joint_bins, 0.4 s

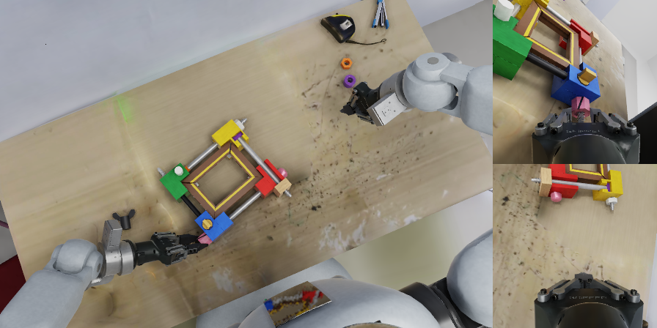R joints -7 10 -62 109 0 -9 -39, 392 -317 139, 28 27 -92, 92 19 34, 0. L joints 31 -35 63 -76 -63 3 51, 262 108 25, -17 -85 -50, -75 -22 63, 30. Camera 145 41 1239, 20 -9 -98, -42 -91 0

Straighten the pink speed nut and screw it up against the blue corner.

128 128 128 128 128 128 128 0 134 148 129 86 157 110 76 62
